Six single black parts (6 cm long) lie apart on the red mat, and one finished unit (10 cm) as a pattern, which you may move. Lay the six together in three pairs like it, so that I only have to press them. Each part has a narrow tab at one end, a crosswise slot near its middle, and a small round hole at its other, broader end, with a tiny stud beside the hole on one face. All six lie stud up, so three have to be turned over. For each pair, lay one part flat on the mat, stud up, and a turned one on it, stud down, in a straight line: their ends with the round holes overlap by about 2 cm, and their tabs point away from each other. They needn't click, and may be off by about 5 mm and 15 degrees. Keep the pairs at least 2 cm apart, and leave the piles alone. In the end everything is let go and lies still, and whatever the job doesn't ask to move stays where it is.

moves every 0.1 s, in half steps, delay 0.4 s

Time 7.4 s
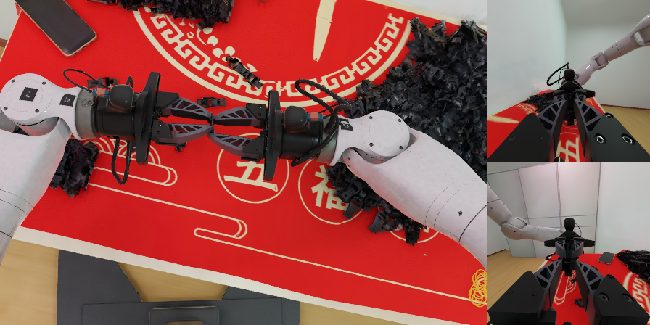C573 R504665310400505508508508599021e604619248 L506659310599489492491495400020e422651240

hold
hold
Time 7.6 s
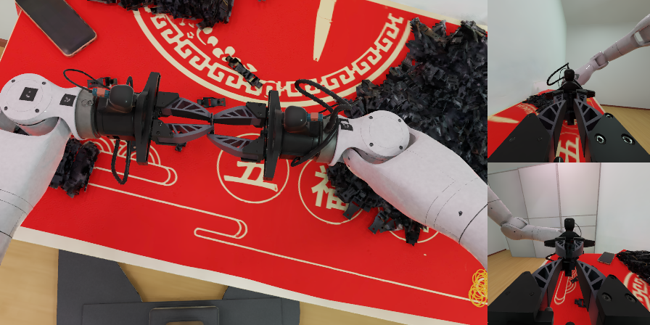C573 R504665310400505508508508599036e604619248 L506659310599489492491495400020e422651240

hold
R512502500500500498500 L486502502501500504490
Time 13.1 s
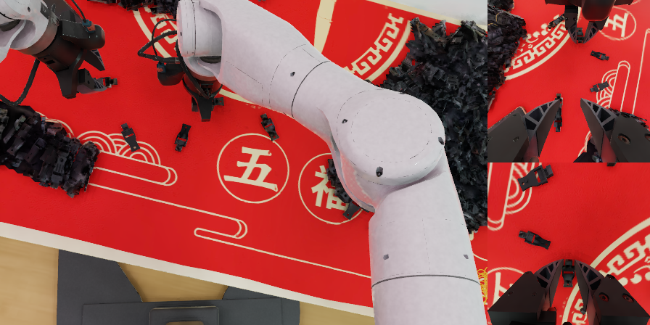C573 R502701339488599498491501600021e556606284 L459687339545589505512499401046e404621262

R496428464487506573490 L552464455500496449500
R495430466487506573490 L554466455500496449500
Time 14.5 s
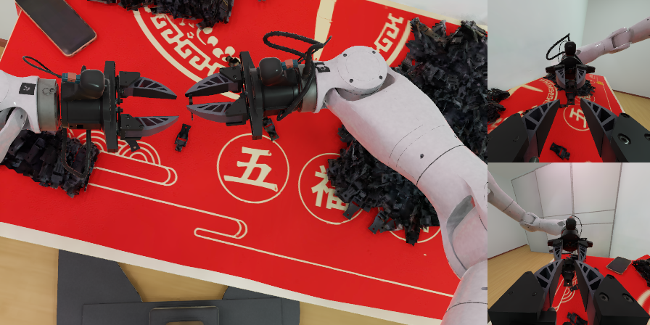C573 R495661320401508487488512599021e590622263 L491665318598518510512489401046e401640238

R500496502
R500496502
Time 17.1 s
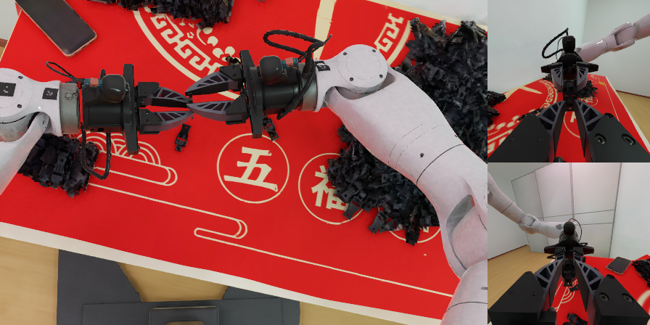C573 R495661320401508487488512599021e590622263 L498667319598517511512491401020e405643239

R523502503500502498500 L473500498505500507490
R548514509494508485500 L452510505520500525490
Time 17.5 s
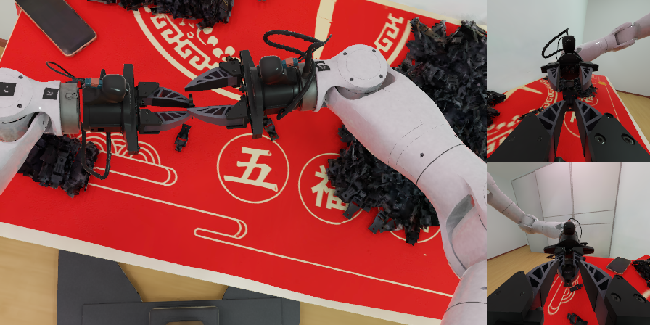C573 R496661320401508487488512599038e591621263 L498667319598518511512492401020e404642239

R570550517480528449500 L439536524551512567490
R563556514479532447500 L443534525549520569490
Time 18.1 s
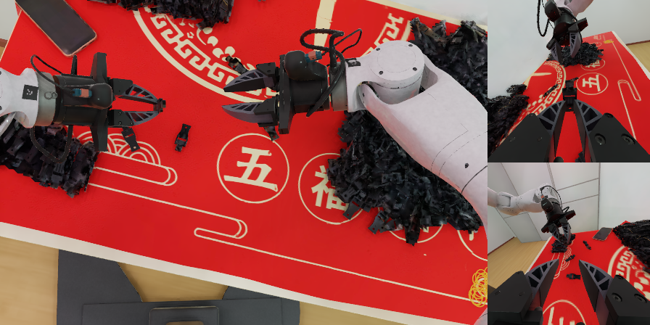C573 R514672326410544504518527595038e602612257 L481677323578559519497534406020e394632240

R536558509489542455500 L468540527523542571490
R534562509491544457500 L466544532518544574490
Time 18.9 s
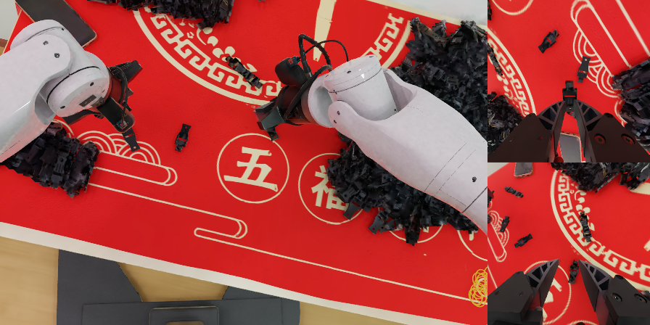C573 R533697332471590531583508555038e601614256 L462698333502597524418515445020e406625260

R500508498 L500504502e504486510
L499496504
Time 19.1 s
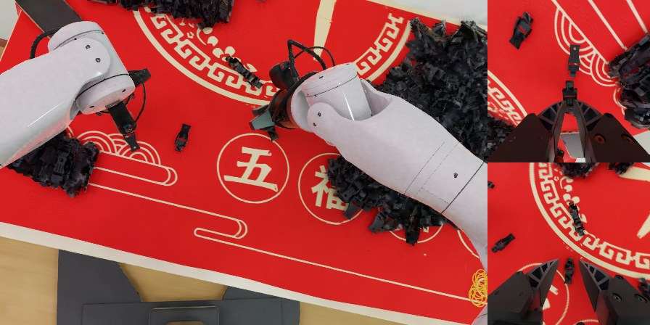C573 R534702332480592533588503547038e599616258 L461702334491597523412503453020e410625264

L497498505
hold
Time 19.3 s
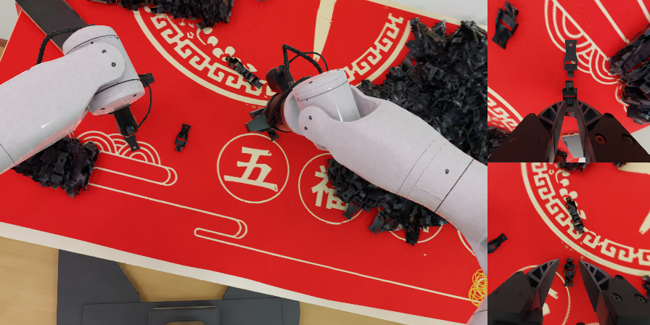C573 R535704332483593534589500545038e598616259 L460704334488597523411500454020e412625266

hold
hold
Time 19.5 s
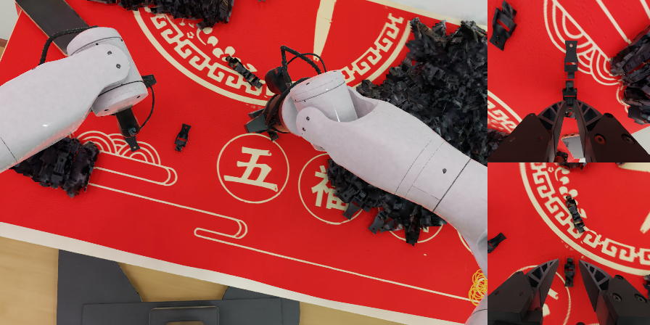C573 R534704332483593534589500545038e598616260 L460704335488596523411500454020e412624266

hold
R502512500 L506500485
R504522499 L515500469
R506528497 L523504454
R504528497 L524508446
R502522498 L524510444498504500490e490492498
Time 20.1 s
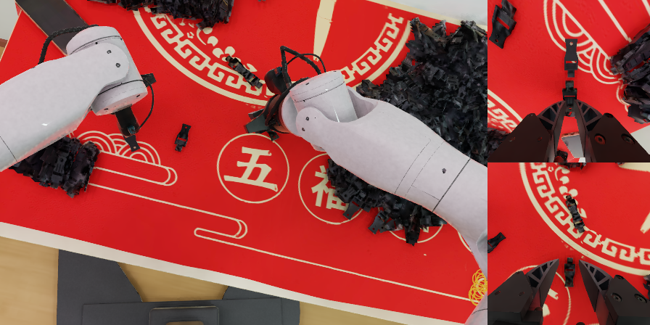C573 R534705332483592534589500545038e597616260 L460703335488596524411500454020e412624266

R499516496e495494509 L524512446e490488502
R500508498e497490509 L519508456
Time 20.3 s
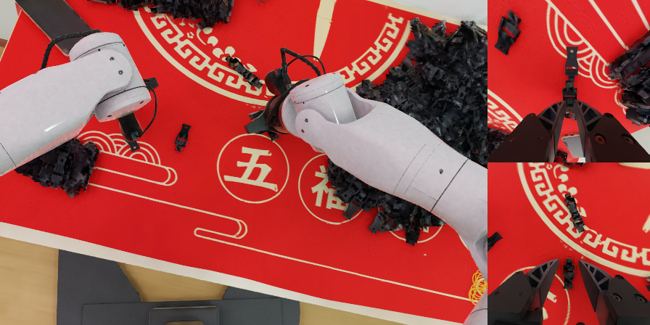C573 R535707332483592534589500545038e597617260 L463703331488596524411500454020e411624265

L520510460
L517514465
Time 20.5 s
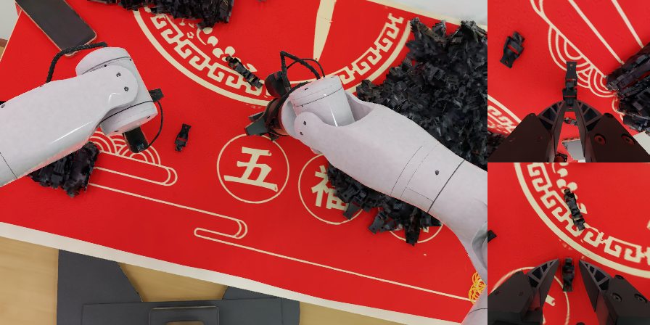C573 R535710332483593534589500545038e596617260 L465705325488597523411500454020e410624265

L513518470500504500490e501494504
L509514480e502486510
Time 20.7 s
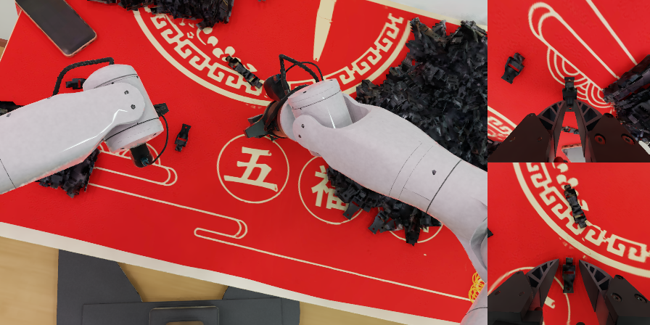C573 R535711332483593534589500545038e596617261 L467705321488596523411500455020e410624265

L503508491
hold
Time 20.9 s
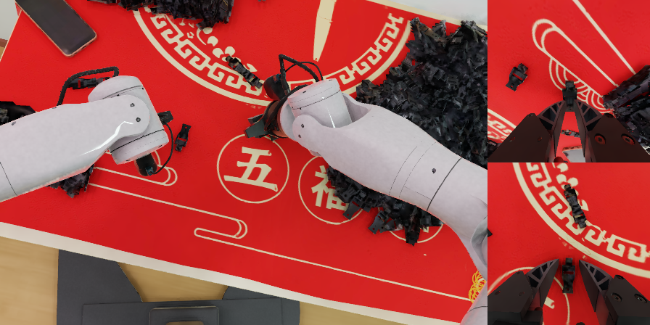C573 R535711332483593534589500545038e596616261 L469707317488596524411500455020e410624264

hold
hold
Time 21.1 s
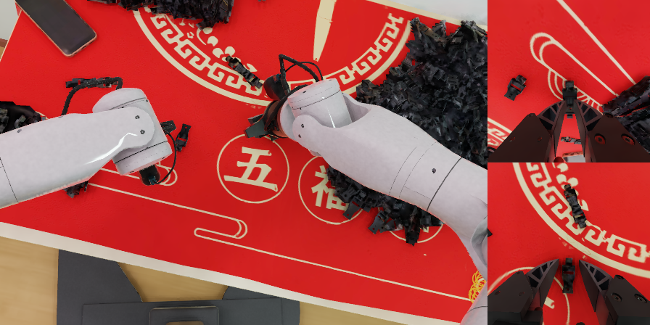C573 R535711332483593534589500545038e596616261 L470709315488597523410500456020e410624265

hold
R500502500498500500493 L500500500500500500529
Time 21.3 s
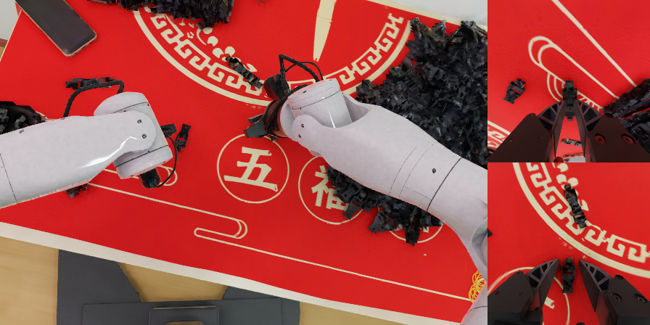C573 R535711332483593534589500545038e596616261 L470709315488596524410500456020e410623265

R502502498498500500493 L500500500500500500529
R502502500500500500486 L502490500500500500520
R502502500500500500486 L502480500e496476511
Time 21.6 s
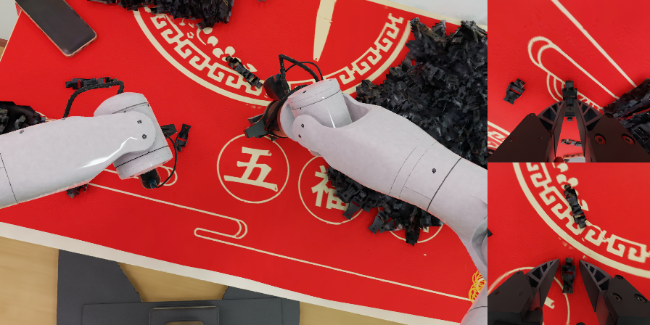C573 R535711332483593534589500545038e596616261 L470709315488596524410500456020e410623265

R502500500500500500486 L509454503500502488500e474462504
R502500498500500500487 L514432510503504479500
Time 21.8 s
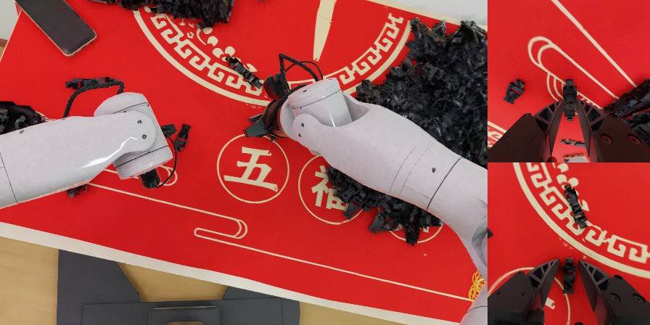C573 R535711332483593533589501545032e596616261 L470709315488596524410500456044e410623265

R500486498500502502488 L518418513505506465500
R500472498501502504493 L528418512505508453500
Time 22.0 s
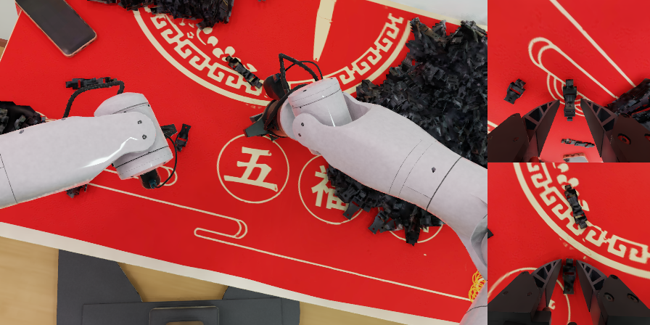C573 R535711332482593533589501545022e596616261 L470708314488597523410500456047e409621266

R488440500503512522493 L524422512506506448500
R478414501504522540493e545468463 L526430512504508449500
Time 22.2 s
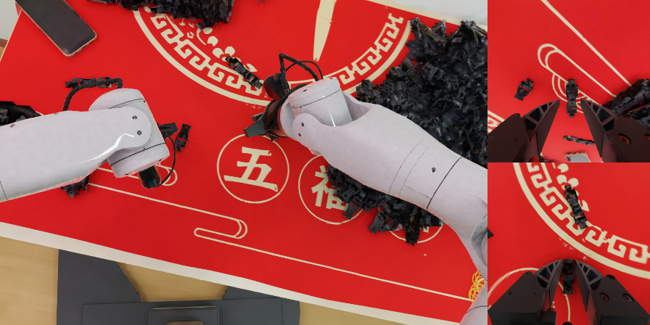C573 R535711332482593533589501545021e596616261 L472702314496597524410506458047e405618265

R472404500504530562490e552470445 L528438508502508449500
R465406499500534577490 L528442510502508447500
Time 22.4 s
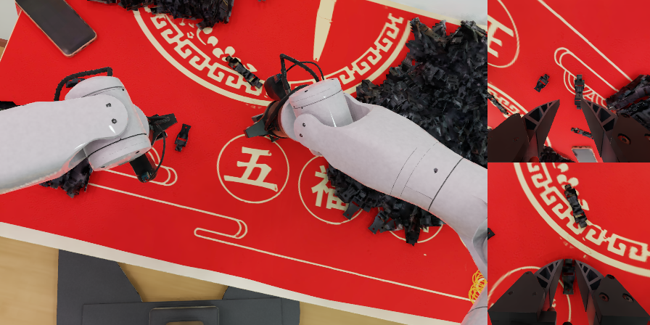C573 R535709331481592533590502544021e598615260 L476693315514596525411523461047e399615261

R469418497492534580488 L530446508502508447500
R465426495487530583492 L526450510502508447500
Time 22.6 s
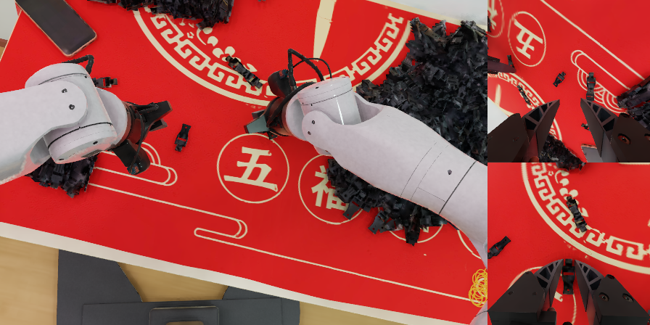C573 R532700331471589536592515537021e601613256 L479686317533591526415540465047e393613256

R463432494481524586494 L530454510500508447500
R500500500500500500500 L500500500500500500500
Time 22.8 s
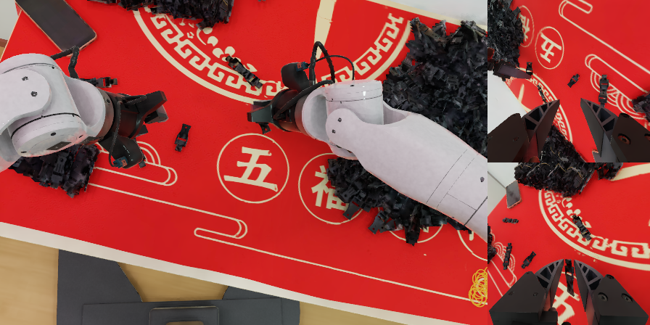C573 R527690331451577541587541526012e606611251 L484679317551582525424557469047e389612252

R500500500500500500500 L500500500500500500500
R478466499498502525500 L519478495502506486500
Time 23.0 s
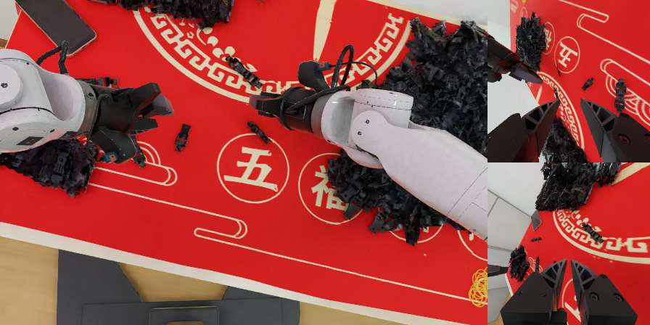C573 R521682330434561544572568515002e609611246 L488673318568570523435571473047e387612248

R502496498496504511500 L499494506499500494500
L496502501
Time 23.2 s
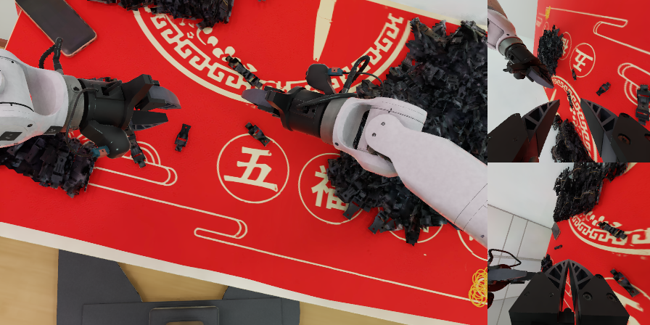C573 R522683330432558544568572511000e610611245 L487673319570568524438573472047e387613247

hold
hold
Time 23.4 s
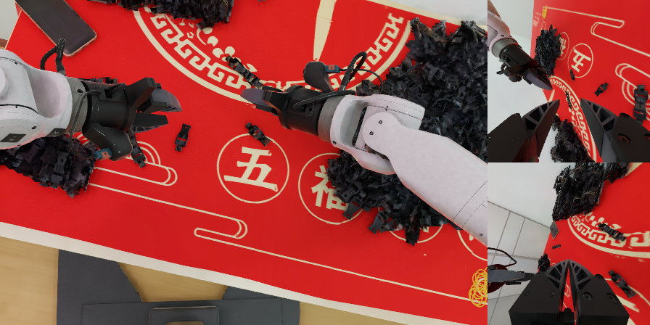C573 R519678330426551544560579510000e610611245 L490670318575563522442577474047e387613247

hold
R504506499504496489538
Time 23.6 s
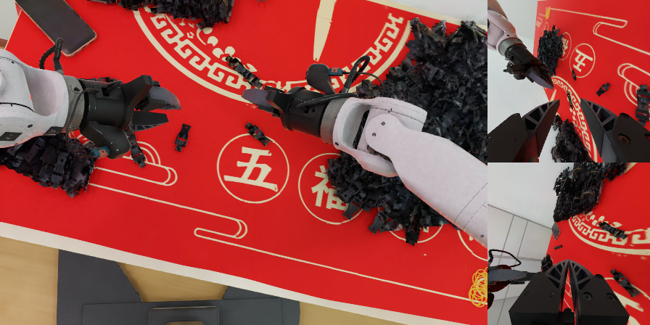C573 R519678330426551544560579510000e610611244 L489670318574563522442577474047e387613247

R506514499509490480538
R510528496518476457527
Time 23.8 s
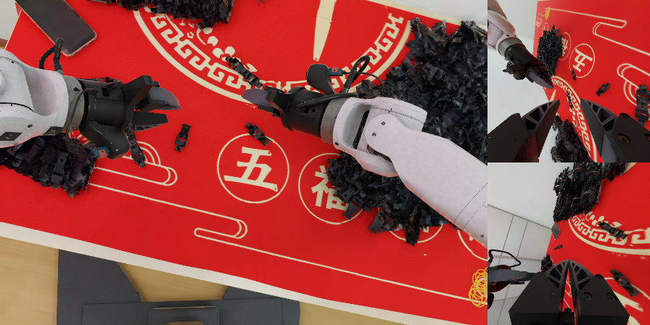C573 R519678330426551544561579510000e610611244 L489670318574563522442577474047e387613247

R515544494523464438507
R515556494525448425500
R519568493523436415500
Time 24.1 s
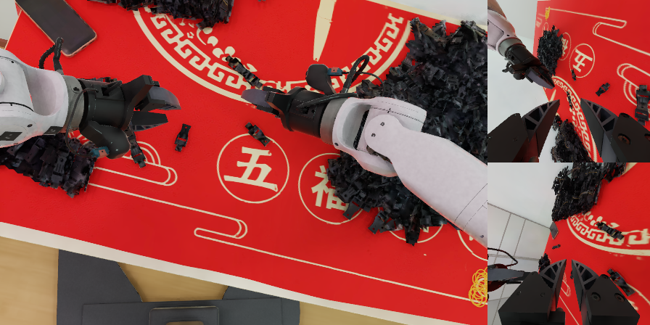C573 R520680330429555543566574514031e609611245 L489670318574563522442577474047e387613247

R517570495517436425500
R514568496509442438500
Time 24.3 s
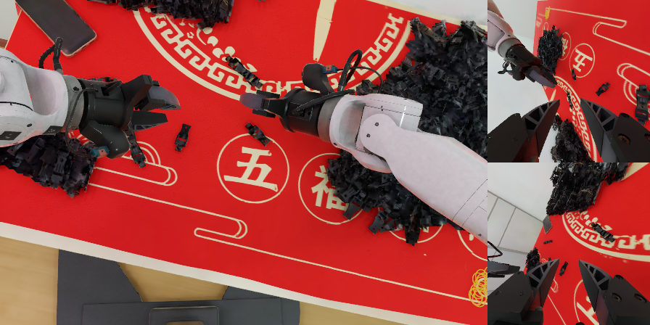C573 R523685329438567540578556528037e608610247 L489670318574563522442577474047e387613247

R510558498504462459500
R502544500501480480500
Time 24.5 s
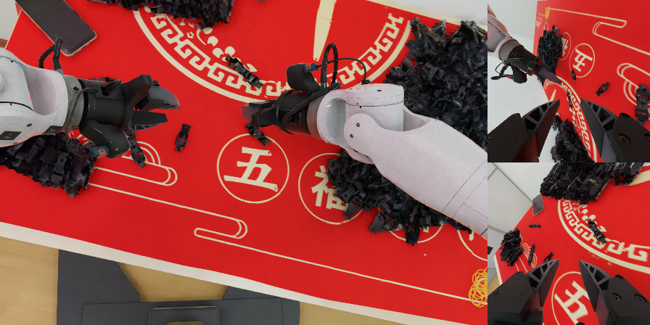C573 R526692328453582533582527550037e605610253 L489670318574563522442577474047e387613247

R502524500499492492500
R502508500e494490511
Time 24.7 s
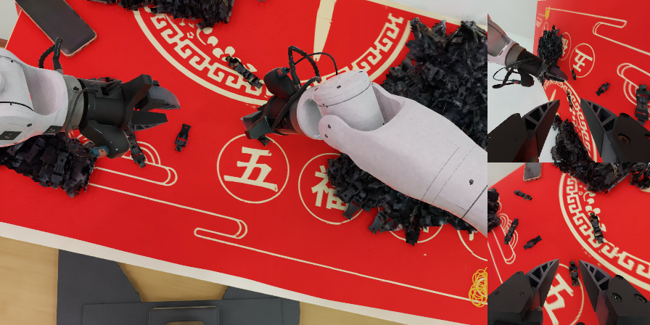C573 R528699327466590527573507568037e601610259 L489670318574563522442577474047e387613247

R501498504e497488507
hold
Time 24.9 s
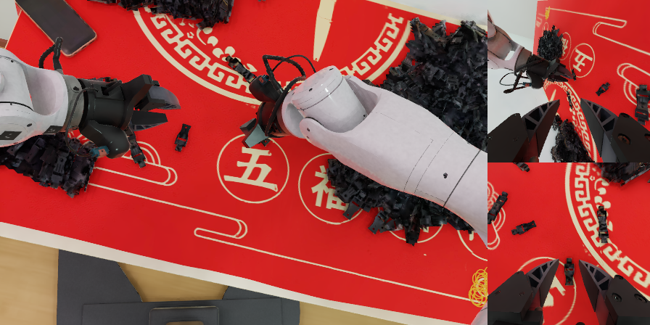C573 R528704327471592526568501573037e598611262 L489670318574563522442577474047e387613247

hold
hold
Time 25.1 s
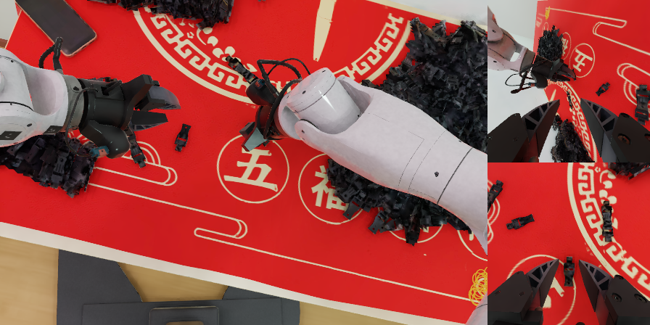C573 R528705327472593525567501574037e597610263 L489670318574563522442577474047e387613247

hold
R502510500
